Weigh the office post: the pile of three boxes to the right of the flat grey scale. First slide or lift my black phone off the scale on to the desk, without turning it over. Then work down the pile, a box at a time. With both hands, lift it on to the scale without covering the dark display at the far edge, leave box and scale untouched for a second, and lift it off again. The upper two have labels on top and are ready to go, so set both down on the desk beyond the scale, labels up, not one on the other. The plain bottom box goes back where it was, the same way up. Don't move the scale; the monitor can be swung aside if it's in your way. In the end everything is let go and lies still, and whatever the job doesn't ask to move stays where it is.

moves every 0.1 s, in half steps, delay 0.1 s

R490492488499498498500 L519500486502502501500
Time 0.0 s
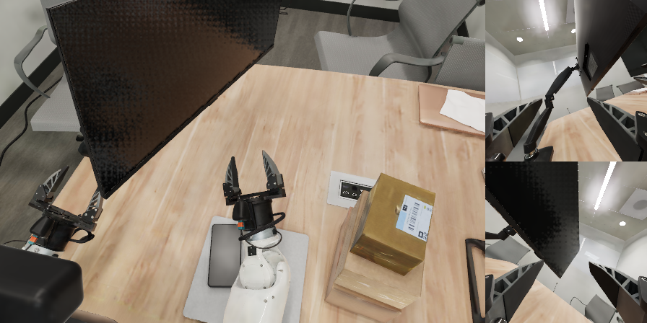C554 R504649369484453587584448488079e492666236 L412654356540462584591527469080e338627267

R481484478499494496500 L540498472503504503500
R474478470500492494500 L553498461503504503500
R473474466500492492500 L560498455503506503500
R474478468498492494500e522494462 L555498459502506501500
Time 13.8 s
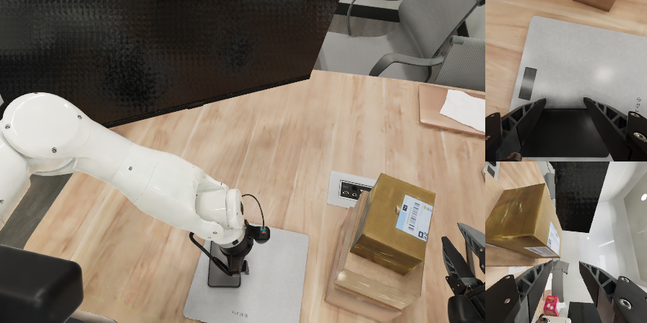C554 R591628312485513598507401514045e538642206 L504702326524597500500500400067e424595334

L501508502
L500510500
L500500500
hold
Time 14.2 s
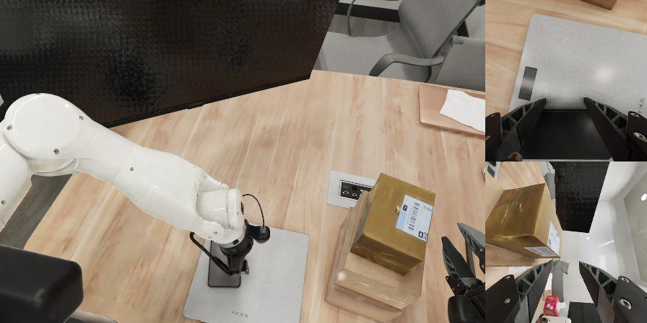C554 R591628312485513598507401514045e538642206 L504702326524597500500500400067e425595334

hold
L498498501
L498496501
hold
L483498505500496500500
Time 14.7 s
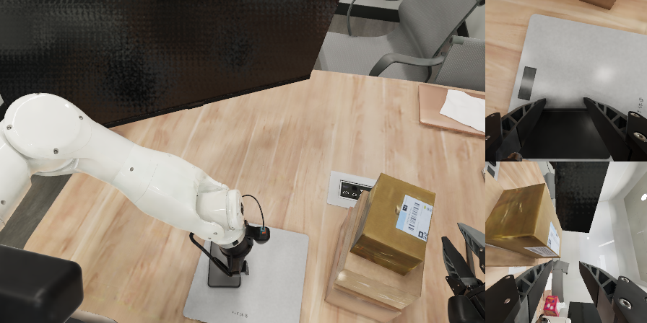C554 R591628312485513598507401514045e538642206 L503702326524597500500500400067e424595335

L466500506499494498500
L454500505499490498500
L445502504501486502500
L443502498499484502500
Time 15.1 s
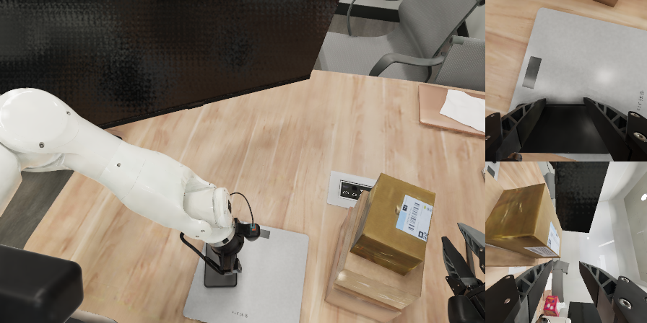C554 R591628312485513598507401514045e538642206 L498701327525597502505500400067e419594336

L444502494499484502500
L445504485499486502500
L447504476499490502500
L448502478
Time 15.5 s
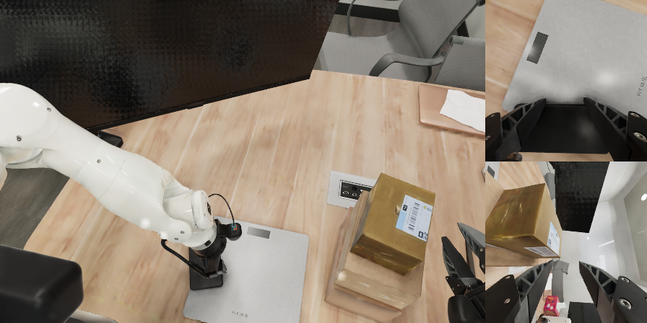C554 R591628312485513598507401514045e538642206 L488701326524597504516501401067e411593337

L445502485
L445504491e451502502
L449504490498498501500e450506500
L462504490489498499500
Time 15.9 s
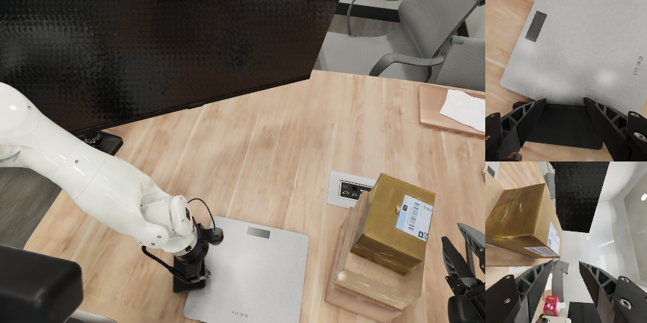C554 R591628312485513598507401514045e538642206 L478702323524597504517500401067e403592338

L471506494480500497500
L479508500480500497500
L483508507480498497500
L485508505480498497500
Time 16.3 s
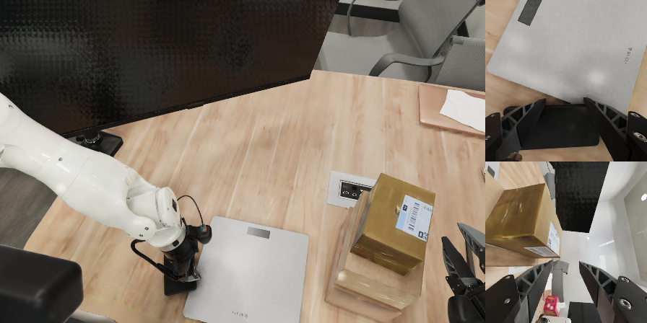C554 R591628312485513598507401514045e538642206 L473702321526596492516487402067e395593338

L483510507480498497500
L475510501490498501500
L465510502
L456506492505500503500
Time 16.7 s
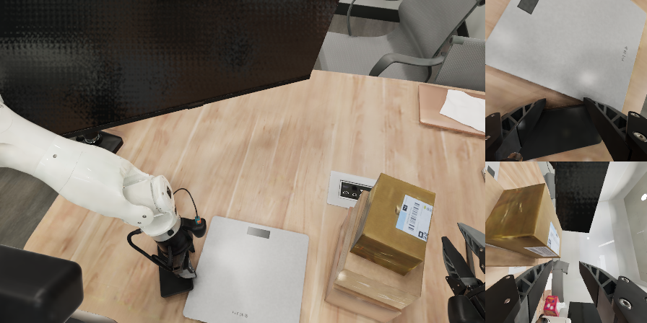C554 R591628312485513598507401514045e538642206 L469704321528594483516477404067e391593337

L452504491509500502500
L468502491506500500500e467504493
L475498493e471504492
L477492494
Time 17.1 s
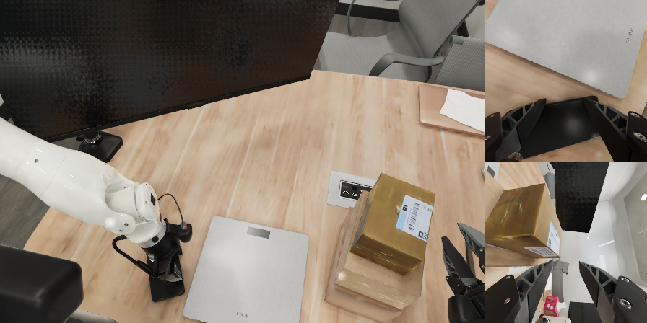C554 R591628312485513598507401514045e538642206 L462704320527595487517482403067e385593336

L484494496
L496476501
L502458501
L505468503
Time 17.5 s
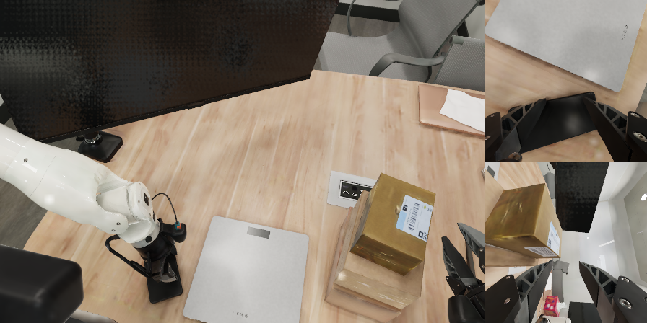C554 R591628312485513598507401514045e538642206 L460700320527595486517482403067e382591335

L502488501
hold
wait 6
L507476502501502502500
L514452504
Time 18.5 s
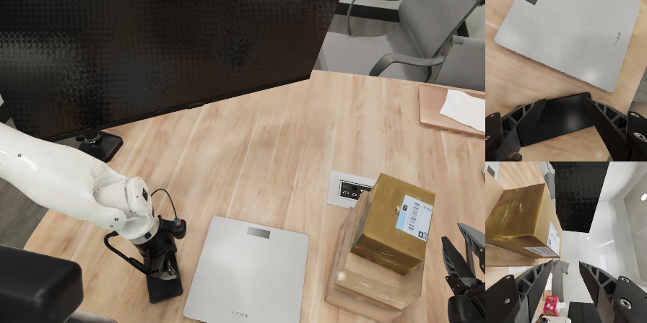C554 R591628312485513598507401514045e538642206 L460698320526595486517482403067e381589334

L531438512506506500495
L537440514509510502495
L541444513509512504500
L544446514509510502500
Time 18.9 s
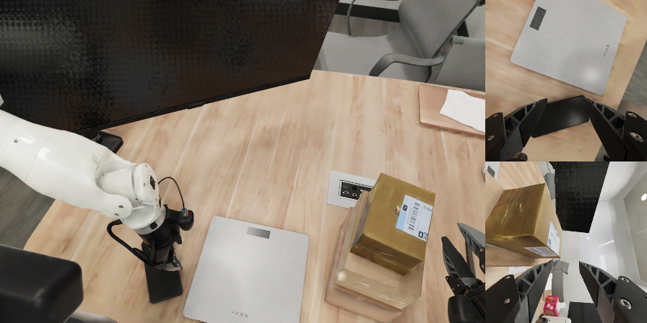C554 R591628312485513598507401514045e538642206 L465686321524596488512485402063e384582334

R502500499 L549446517511510501500
L549448517511510501500e554442492
Re504490493 L553450516512510499500e557438489
Re504488491 L551452518514508498500
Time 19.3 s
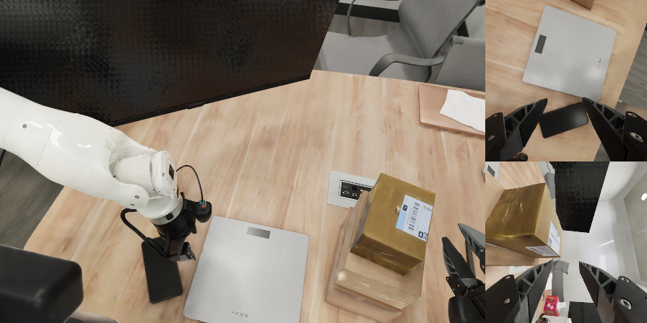C554 R591627312485512598507401513045e538641205 L476674324522597494504493400062e394573334

L552456514514508498500
L558458512517508493494
L564460511518508491494e547460482
R502500501498500501500 L563464509518508491500e548458480
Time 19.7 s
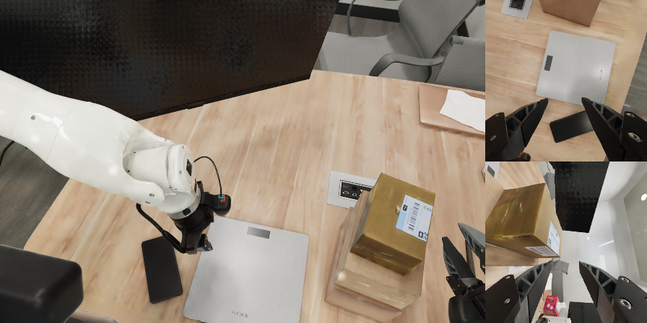C554 R591628312485513598507401514045e538641205 L485667326526597502500502400059e402566332

L563470509520508490500
L569474507521506486500
L559478501519506486500
L560486499520506484500
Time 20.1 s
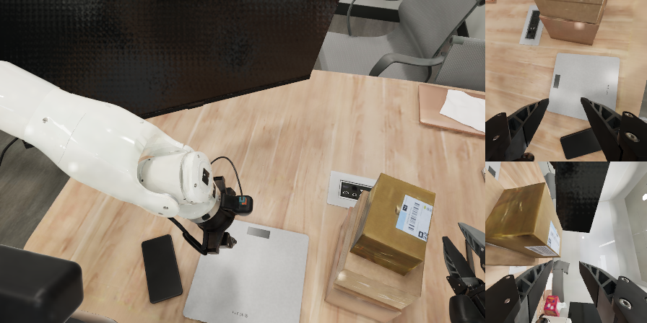C554 R591628313485513598506401515045e539640204 L500660328535592516495518402057e411562329

L570490498523508479500
L546498493513508486500
R500500500 L543504491513506486500
L561504495521508479500
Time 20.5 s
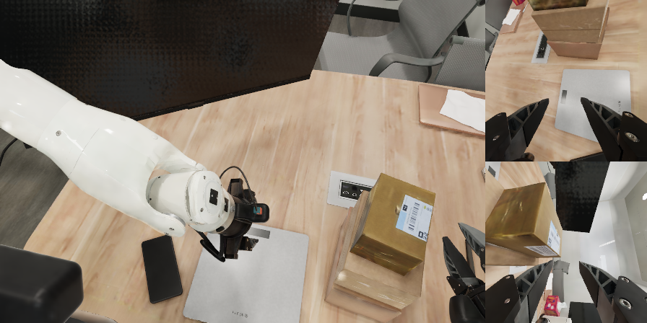C554 R591628313485514598507401515045e539640204 L510659328546585525495530405057e416563328

Re504490491 L569506488525512478494
R502502499e504488491 L567504493525514478494e540540507
R502506499 L566498497523516481495e533540507
L566494499522518481500
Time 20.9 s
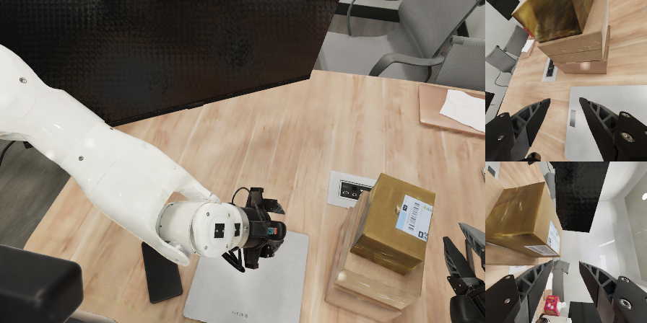C554 R592628312485513598507401515045e539639203 L523658327561571534493548413051e424568329

L564486506522520483500
L559482510521522486500
L558472512519526488500
L551466516520526490500
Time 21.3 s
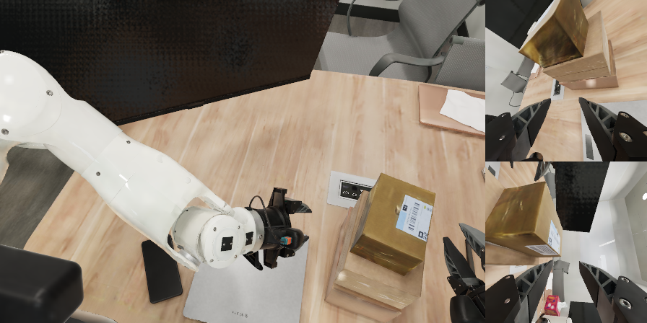C554 R592628312485513598507401515045e539639203 L536654327575558533486562422050e429570328

L532476516513516494500e498502501
R500500500498500501500 L520478513510514497495e493502504
Re504488493 L520474513508514498495
L522470517507514496500
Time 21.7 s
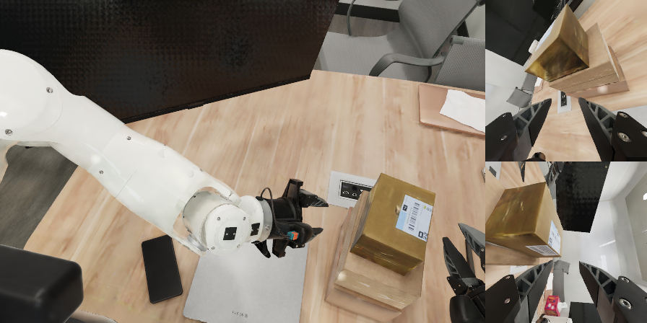C554 R592628313485514598507401515045e539638203 L543649329581552527478569431047e429569327

L519476513507512496500
L510486512506506498500
L507488508504506501500
L507488508502506501500
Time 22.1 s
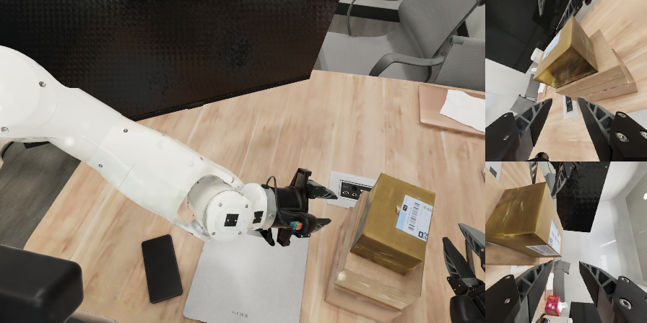C554 R592628312485514598507401515045e539637202 L546645331584550523475572435045e429567327

R502500499 L507488510504504499500
L505490509504504499500
L504492507502506499500
L505490509e493502504
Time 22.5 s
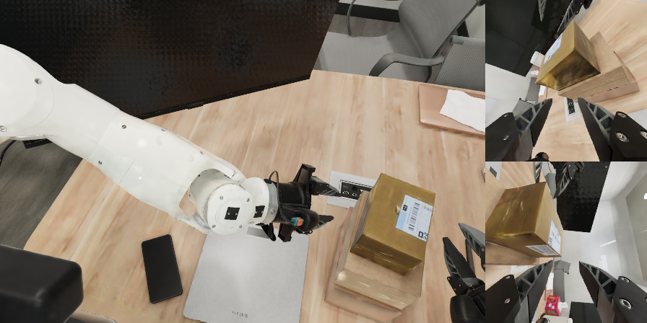C554 R592628313485514598507401516045e540637202 L547643331585549520472573438045e429566326

Re504488493 L505490509502502499500
Re504488493 L503494503
hold
hold
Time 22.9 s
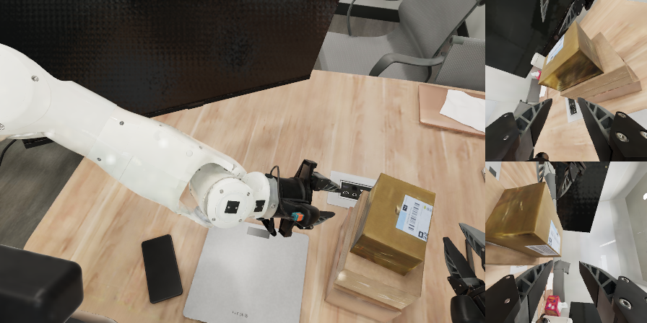C554 R592628312485514598507401515045e540636201 L548641333585549520472574439045e428566327

hold
hold
R495518504488498501500 L512502497504506505500
R490536507475494501500 L521506492505508509500
R486550508469492507500 L526508488504506505500
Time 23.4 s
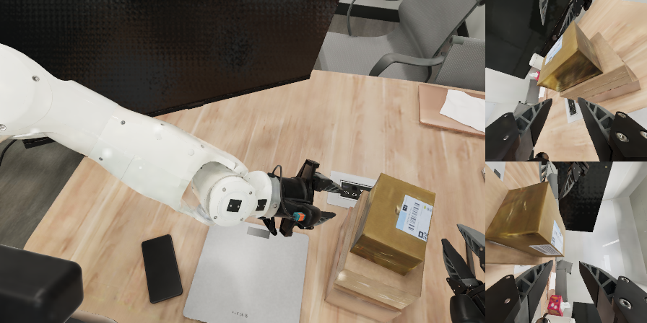C554 R591630313484520597507403521045e541633201 L549642332584551518468573440045e429566326

R488556508469494513500 L528510488
R492558502469496515500 L527512486
R494556500471496515500 L527514484e518532505
R482540503479498513500 L532512482e520536505
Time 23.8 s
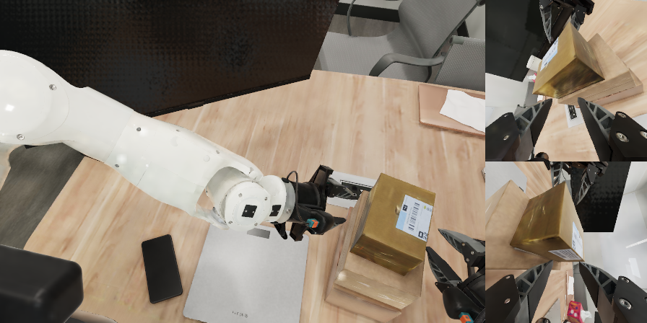C554 R589642314477540589515412544045e547625200 L555644330584552517466574442045e435569324

R472526510486498508500 L539508478
R466510512495496504500 L535500477
R469500513 L525498480499502498500
R479496508 L514496483e502520506
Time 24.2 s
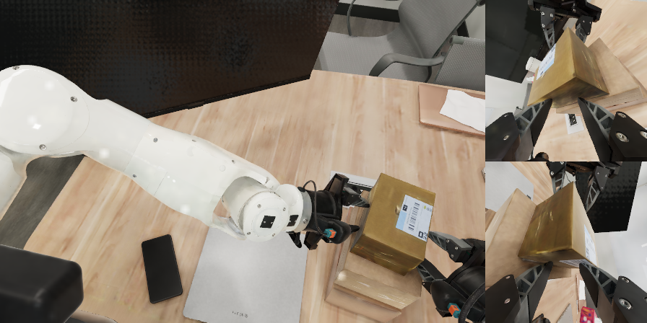C554 R585645316474544586518415549045e549622201 L561644326584551517466574442045e438573324

R485494505500496500500 L507496488e495520512
R488484503 L505486488
R491472505 L504474491
R491462505 L504462491
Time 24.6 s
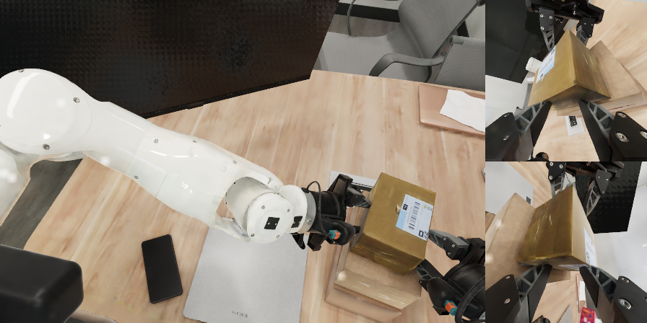C554 R584644316474545586518415550045e549622200 L561643326584552517467574442045e438575325

R490458503 L503458489
R490472503 L503472489e489500505
R489488505 L504488491e494508508
R489498505 L503500489
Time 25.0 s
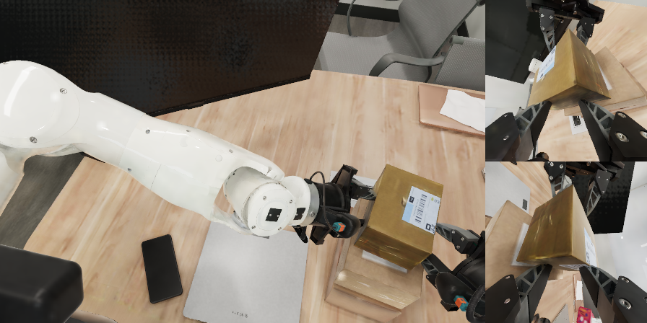C554 R584638316474544586518415549045e550620200 L561637326584551518467574442045e436572325

R490498503 L503498489
R490498503 L503498489
R490498503 L503498489
R490498503 L503498489
R490498503 L503498489
R465498508502494499500 L483498491498500501500
R439496512502492499500 L464496490501496502500
R421496515501490502500 L445496489501492502500
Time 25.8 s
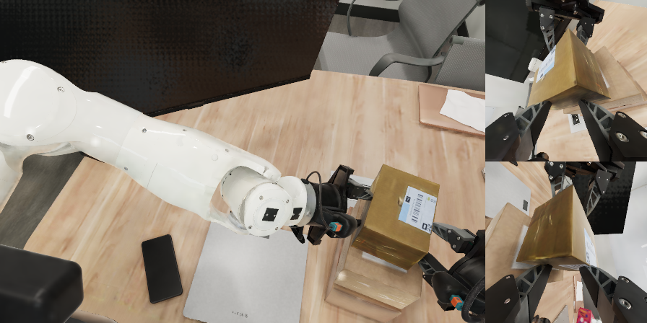C554 R580638317473544586517415550045e549621199 L557637327583552520467574441045e433572327

R414496513501488502500 L436492488501490502500
R426496511502488501500 L450494486501494502500
R428496511502488499500 L450494486501494502500e463504515
R418498512500488500500 L440494486501492502500e457506517
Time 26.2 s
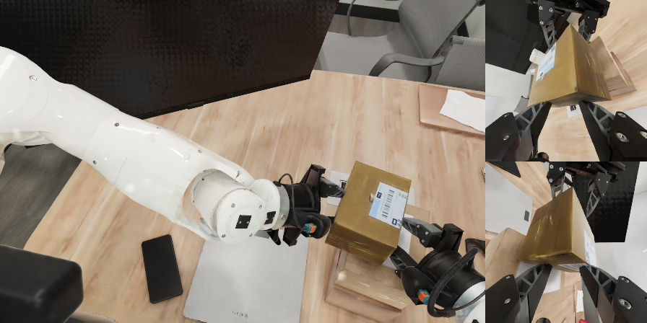C554 R569637318470544584516415550045e546622198 L546637328580554527470574440045e426570329

R426498509501490502500 L448494486501494502500
R425504507501488502500 L449500484501496502500
R417508508502488501500 L441504484500494500500
R424508506501488502500e486516496 L449504484500494500500
